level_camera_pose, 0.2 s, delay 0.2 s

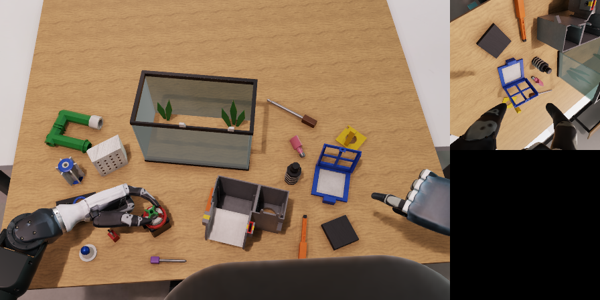R 276 679 245, -37 80 47, -81 -52 25, 45, tips 11 88 175, 12 148 182, -3 97 122, -22 100 124, -41 101 123. L -142 795 265, 92 23 -31, 29 9 95, 26, tips -10 96 175, -10 141 186, 4 98 123, 23 100 124, 41 103 123. Camera 886, 0 89 45, 100 0 0
R569670311463580547419448525045t500500500i500500500m500500500r500500500l500500500 L464699316592523469529509595026t500500500i500500500m500500500r500500500l500500500

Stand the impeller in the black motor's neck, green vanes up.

R569670311463580547419448525050 L464699316592524469529510595045
